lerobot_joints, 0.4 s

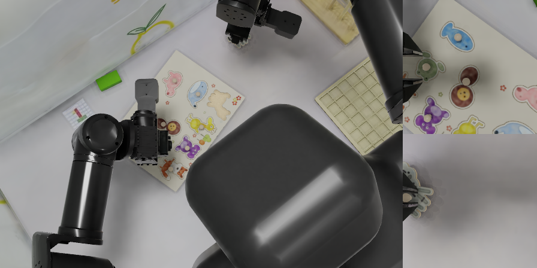R joints -82 -20 152 -67 63 -30 -1, 418 -270 32, 1 0 -100, -58 82 -1, 11. L joints -24 20 -51 -84 99 80 67, 302 70 59, 0 0 -100, -57 -82 0, 28. Camera 115 66 1236, 13 -9 -99, -59 -81 0
{"right_j1.pos": -82.4, "right_j2.pos": -20.0, "right_j3.pos": 151.8, "right_j4.pos": -67.1, "right_j5.pos": 63.1, "right_j6.pos": -29.6, "right_j7.pos": -1.1, "right_grip.pos": 10, "left_j1.pos": -24.5, "left_j2.pos": 20.1, "left_j3.pos": -51.2, "left_j4.pos": -83.7, "left_j5.pos": 98.9, "left_j6.pos": 80.3, "left_j7.pos": 67.5, "left_grip.pos": 26}

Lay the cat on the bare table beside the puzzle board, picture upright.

{"right_j1.pos": -81.6, "right_j2.pos": -19.5, "right_j3.pos": 152.0, "right_j4.pos": -66.2, "right_j5.pos": 65.1, "right_j6.pos": -29.2, "right_j7.pos": -3.0, "right_grip.pos": 0, "left_j1.pos": -28.4, "left_j2.pos": 22.1, "left_j3.pos": -58.2, "left_j4.pos": -83.6, "left_j5.pos": 101.3, "left_j6.pos": 75.1, "left_j7.pos": 65.0, "left_grip.pos": 26}
